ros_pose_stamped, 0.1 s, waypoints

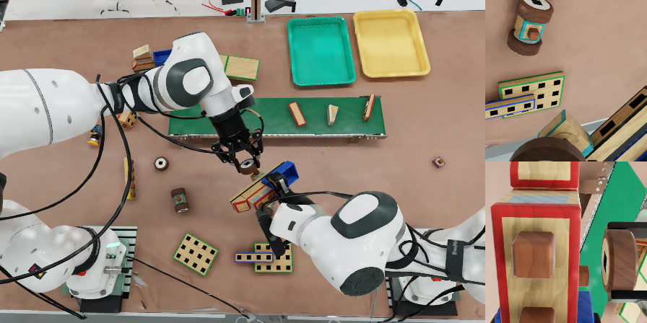R 156 -46 281, 62 35 -70, 61 35 71, 53. L 210 21 277, -61 -35 -71, 14 -93 35, 52. Camera -22 4 1024, 31 4 -95, 1 -100 -4
right_pose: {position: {x: 0.1564, y: -0.0465, z: 0.2810}, orientation: {x: 0.463, y: 0.799, z: 0.332, w: 0.192}}
right_gripper: {position: 0.0525}
left_pose: {position: {x: 0.2103, y: 0.0208, z: 0.2772}, orientation: {x: 0.925, y: 0.005, z: -0.330, w: 0.190}}
left_gripper: {position: 0.0519}

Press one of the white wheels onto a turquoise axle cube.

right_pose: {position: {x: 0.1559, y: -0.0463, z: 0.2809}, orientation: {x: 0.463, y: 0.800, z: 0.330, w: 0.194}}
right_gripper: {position: 0.0122}
left_pose: {position: {x: 0.2122, y: 0.0107, z: 0.2665}, orientation: {x: 0.923, y: -0.016, z: -0.334, w: 0.192}}
left_gripper: {position: 0.0120}
